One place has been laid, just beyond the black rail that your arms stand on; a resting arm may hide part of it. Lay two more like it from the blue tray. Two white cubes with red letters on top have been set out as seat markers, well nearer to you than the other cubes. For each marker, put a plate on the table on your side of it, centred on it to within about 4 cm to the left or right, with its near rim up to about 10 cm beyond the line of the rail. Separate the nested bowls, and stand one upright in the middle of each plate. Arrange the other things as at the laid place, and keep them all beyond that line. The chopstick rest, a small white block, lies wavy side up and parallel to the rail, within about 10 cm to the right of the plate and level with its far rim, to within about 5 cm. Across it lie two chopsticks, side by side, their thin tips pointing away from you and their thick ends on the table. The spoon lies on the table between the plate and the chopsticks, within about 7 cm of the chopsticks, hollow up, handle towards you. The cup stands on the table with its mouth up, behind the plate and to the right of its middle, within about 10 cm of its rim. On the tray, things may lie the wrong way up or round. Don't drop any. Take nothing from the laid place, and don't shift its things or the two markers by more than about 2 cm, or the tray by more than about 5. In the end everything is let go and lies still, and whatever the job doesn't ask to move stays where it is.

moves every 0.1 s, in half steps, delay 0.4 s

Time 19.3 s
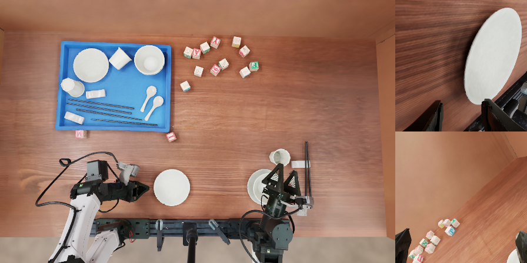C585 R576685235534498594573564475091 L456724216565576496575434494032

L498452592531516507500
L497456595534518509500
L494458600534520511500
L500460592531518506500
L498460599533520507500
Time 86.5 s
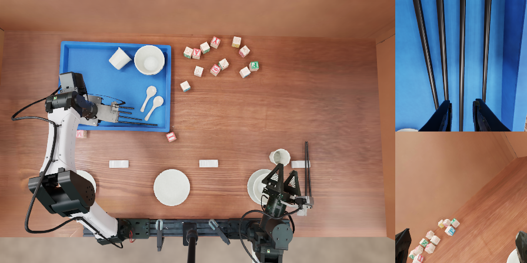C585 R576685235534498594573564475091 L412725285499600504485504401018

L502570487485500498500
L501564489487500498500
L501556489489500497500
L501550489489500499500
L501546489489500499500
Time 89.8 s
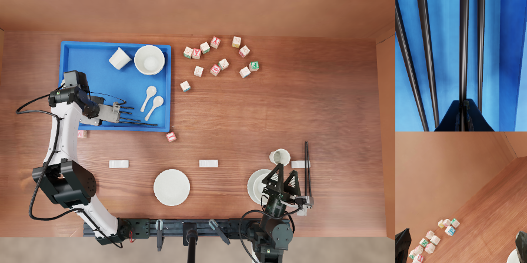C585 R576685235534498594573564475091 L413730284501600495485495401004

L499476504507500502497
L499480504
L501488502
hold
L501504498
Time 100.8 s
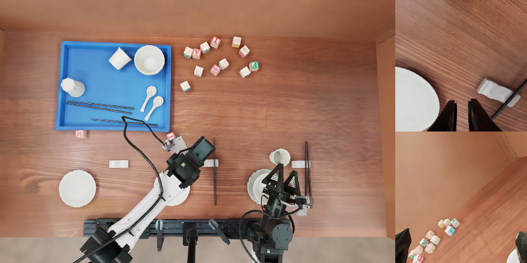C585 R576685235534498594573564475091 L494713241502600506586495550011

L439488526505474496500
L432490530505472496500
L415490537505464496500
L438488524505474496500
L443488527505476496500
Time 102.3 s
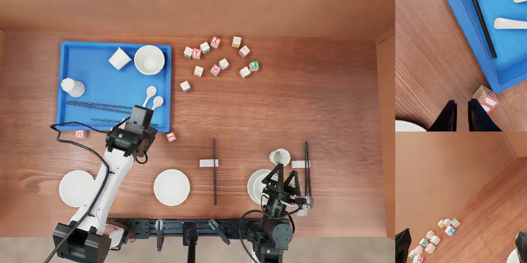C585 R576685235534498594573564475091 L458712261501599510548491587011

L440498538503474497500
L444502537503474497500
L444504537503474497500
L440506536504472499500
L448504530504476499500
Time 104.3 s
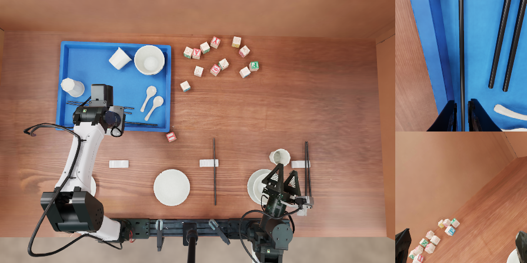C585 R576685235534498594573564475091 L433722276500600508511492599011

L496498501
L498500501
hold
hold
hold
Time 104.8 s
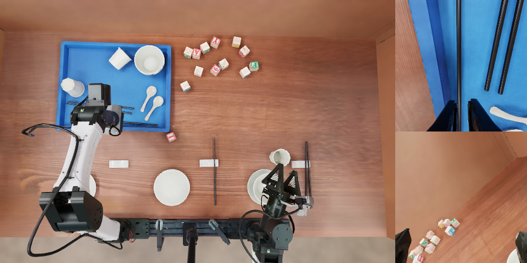C585 R576685235534498594573564475091 L432721277500600509509491599011

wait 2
L500524500496500501507
L500542500492500500507
L502542499492500500500
L500538500
L501528504498500501500
L501530498
L500534494494500500500
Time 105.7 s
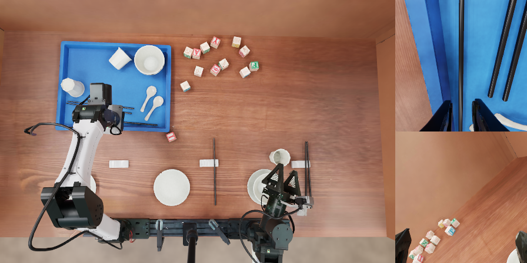C585 R576685235534498594573564475091 L432725277500600506508494600017

L500528494
L500524494494500500500
L500522494
L500522494
L501520496
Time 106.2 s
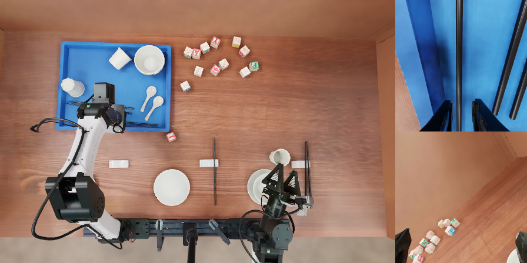C585 R576685235534498594573564475091 L432731278500600504508496600017

L501518496498500501500
L502516491
L501514489
L500510492
L500510492
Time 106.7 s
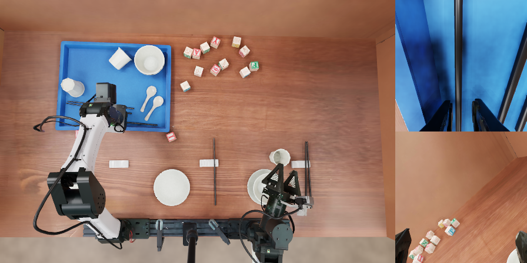C585 R576685235534498594573564475091 L432734278500600503508497600017

L500510492
L500510492
L500510492
L500510492
L500510492
L502510491
L500510492
L500510492
L500510492
L500506492496500501483
L500502492496500501483
L501482504504500499500
L502462508506500500500
L501444504504500501500
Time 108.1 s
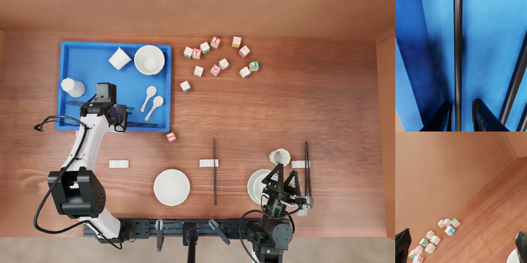C585 R576685235534498594573564475091 L432735278500600501508499600011

L501424504502500499497
L500426515506502500497
L500436523513504500497
L501446525515504500497
L501446525515504500497
L501446525515504500497
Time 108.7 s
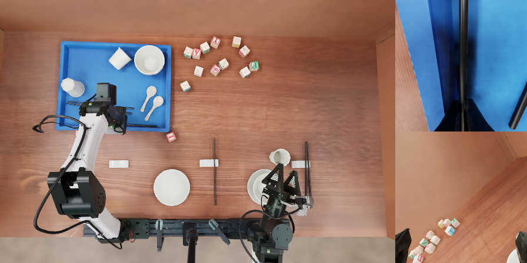C585 R576685235534498594573564475091 L432733275500600496506504600004

L501446525515504500497
L501452525515504500497
L501460518513504500497
L501476512508502500497
L501490504
hold
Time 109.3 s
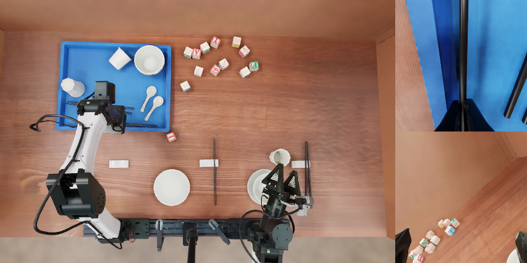C585 R576685235534498594573564475091 L432729276500600497507503600004

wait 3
L522482481496514501497
L544464464494530500497
L565458458498538501497
L577464457502542499497
L572484448496538501497
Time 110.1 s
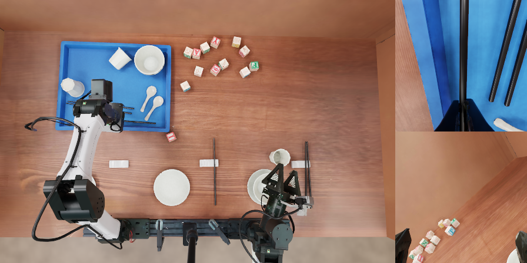C585 R576685235534498594573564475091 L432725277500600500508500600004

L569504438492538502497
L571512435490538503497
L568512440492536502497
L567510445495536504497
L569512442497536503497
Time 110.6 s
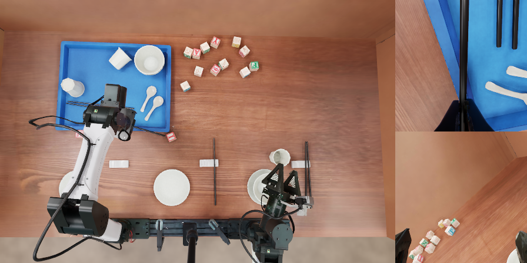C585 R576685235534498594573564475091 L444716271500600502531498595004

L565514443495534504497
L565516443497534503497
L565518445497534503497
L563518444497534505497
L563516446497534505497
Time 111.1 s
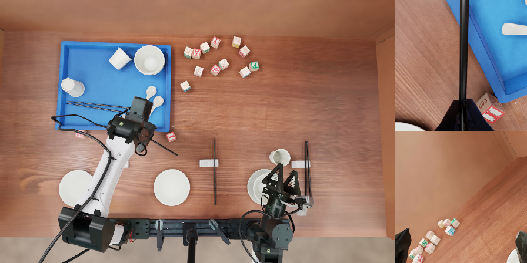C585 R576685235534498594573564475091 L460715261500600500553500585004

L565516445497534505497
L561516451497532505497
L563518452497534505497
L567520457497534505497
L568520461499534504497
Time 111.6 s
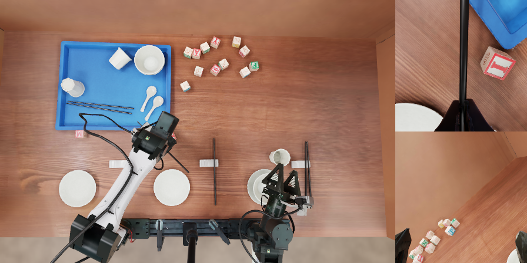C585 R576685235534498594573564475091 L475715252500600501572500570004

L570522463499534504497
L574524462500534506497
L570530463498534507497
L570538461498534509497
L568542461498534509497
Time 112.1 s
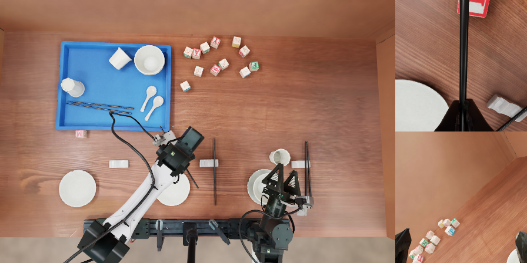C585 R576685235534498594573564475091 L489714243500600502586499551004

L566542462498534509497
L560554464498534509497
L558566464500536508497
L547570468498532509497
L525580472497530511497
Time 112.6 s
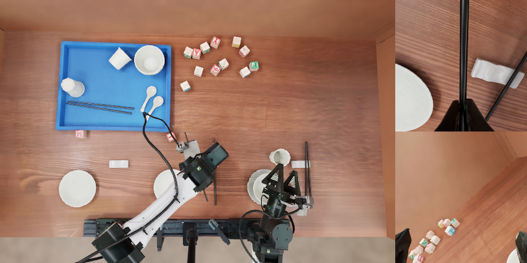C585 R576685235534498594573564475091 L505715234501600502596499529004

L506584479498526513497
L492580481496520514497
L481584478495514518497
L480582481494510516497
L480578483496506516497
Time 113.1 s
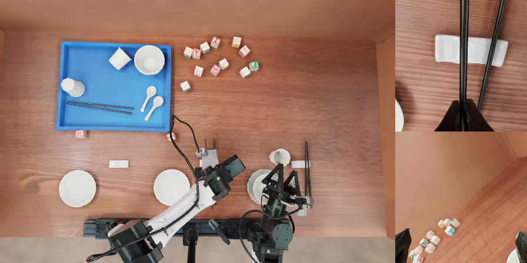C585 R576685235534498594573564475091 L516723229502600503600498509004

L490554493499504511497
L499532504503500503497
L499526504
L494528500500500506497
L489528497500500508497
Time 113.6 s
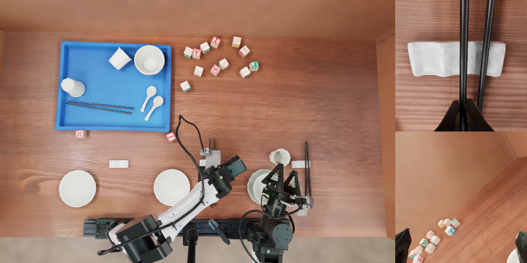C585 R576685235534498594573564475091 L518730228502600503600498502004

L489528499500500508497
L489528497500500508497
L489528497500500508497
L489528497500500508497
L488524495498500509497
L490518495498500507497
L492510494
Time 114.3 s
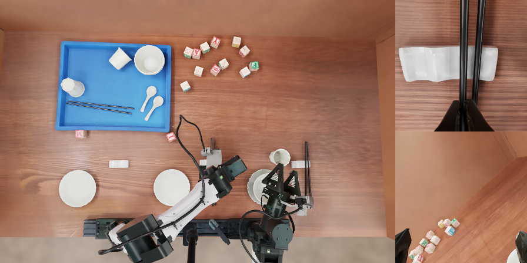C585 R576685235534498594573564475091 L520731229504600504600496502004

L494506495
L496504495
L499502496
hold
hold
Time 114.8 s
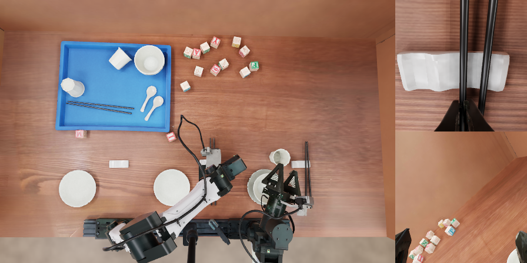C585 R576685235534498594573564475091 L519733229501600504600499502004

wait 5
L499502498500500500514
L499502498500500500507
hold
L506496505
L504494505
L504494505
L504494505
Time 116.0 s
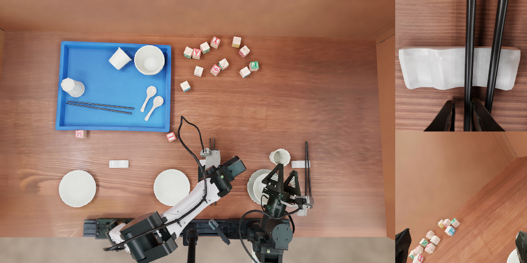C585 R576685235534498594573564475091 L518734228499600503600501501012

L513478509503500495500
L519464515505500490500
L526442517507500488500
L531422522508500485500
L515392529508488485500
L498370534508476485500
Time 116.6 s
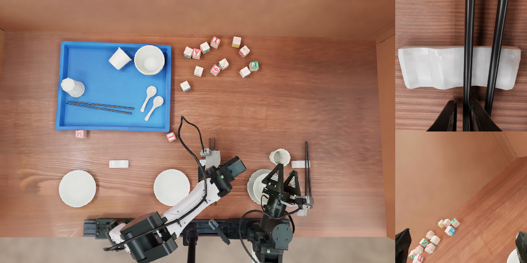C585 R576685235534498594573564475091 L518734228499600503600501501011

L472380539508468485500
L453402547510464485500
L435428542505466490500
L424448539503468495500
L418460539501468498500
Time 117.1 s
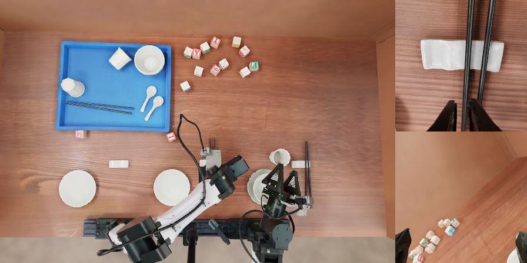C585 R576685235534498594573564475091 L517724229499600503600501506011

L416464541503468495500
L439468528505478494500
L439470528505478494500
L434474532505476494500
L420476540505470494500
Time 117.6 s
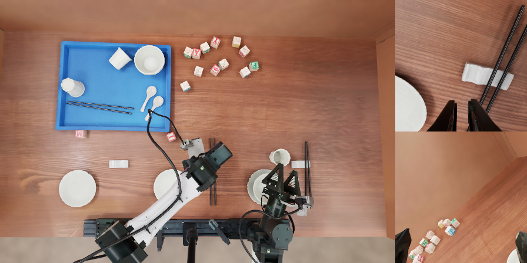C585 R576685235534498594573564475091 L505715238501600505596497528011

L441476532505476494500
L443476531507478494500
L437478535507476494500
L423478541507472494500
L443478533507478496500
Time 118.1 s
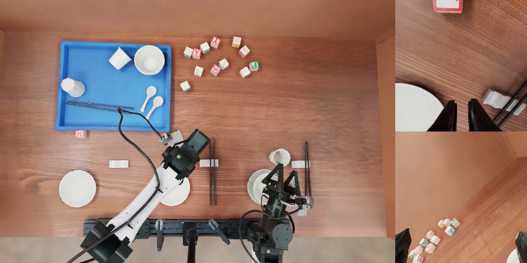C585 R576685235534498594573564475091 L491713245500600505589497545011

L445478533507478496500
L439478541507476496500
L425476551509472495500
L445476541509478495500
L450478544509480495500
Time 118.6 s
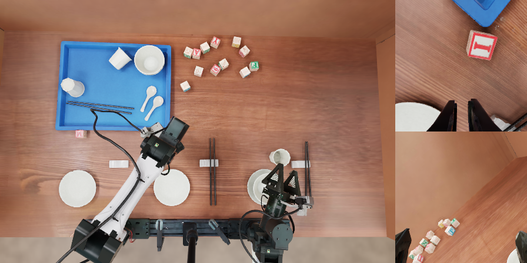C585 R576685235534498594573564475091 L479713252500600506581496558011

L444478550509478495500
L431478562509472495500
L451480552509480495500
L451486546505480496500
L443486548505478496500
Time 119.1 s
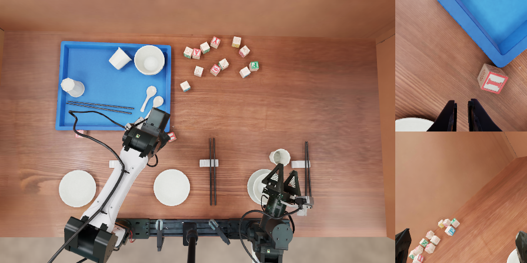C585 R576685235534498594573564475091 L467713258500600506571496570011

L426486555505472496500
L443486542505478496500
L445486541505478496500
L440486545505476496500
L427486551505472496500
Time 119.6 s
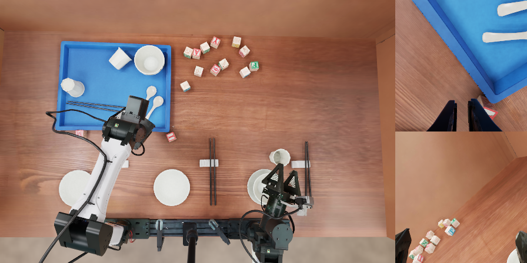C585 R576685235534498594573564475091 L455712267500600509559493581011

L442488536503478497500
L442490538503478497500
L437490541505476496500
L425494549505472496500
L440492536503478497500
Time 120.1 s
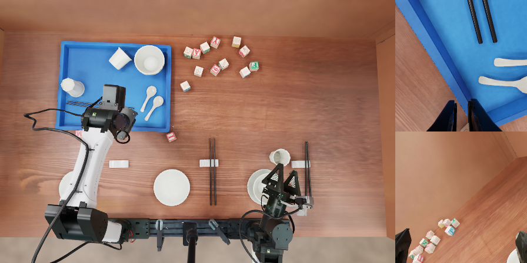C585 R576685235534498594573564475091 L441712275499599510544491589011

L446496535503478497500
L446498535503478497500
L444500537505478496500
L453498526503482497500
L471504523503486497500
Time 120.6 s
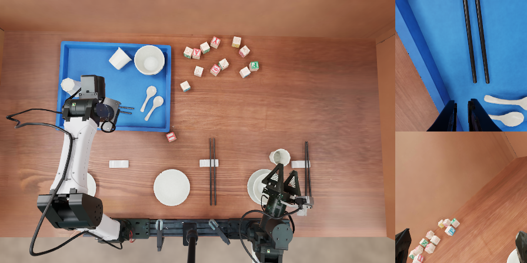C585 R576685235534498594573564475091 L429713282498599511530490595011

L482508524503488497500
L483512522503490497500
L483510520503490497500
L484506517503492497500
L488504516503494497500
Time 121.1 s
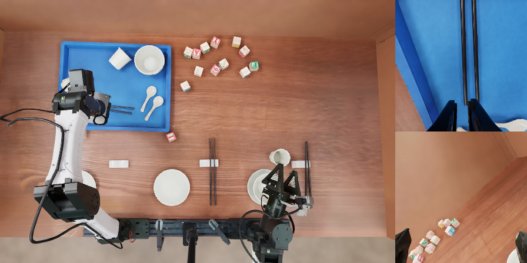C585 R576685235534498594573564475091 L422716286498599510520490598011

L489506514501496498500
L491506513
L491504513
L491500513
L490498509
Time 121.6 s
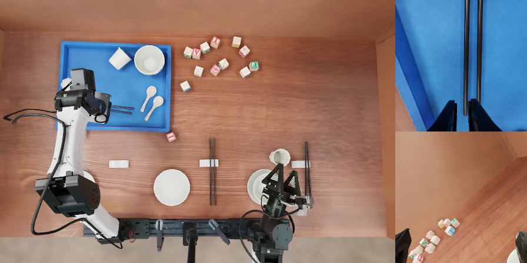C585 R576685235534498594573564475091 L421720287498600507516493598011

L492498507
L492498507
L492498507
L492498507
L493496506
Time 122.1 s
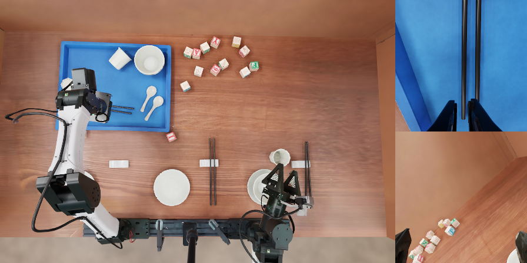C585 R576685235534498594573564475091 L421721288498600508516493598011

L496496507
L498494507
L500494506
L499496502
hold
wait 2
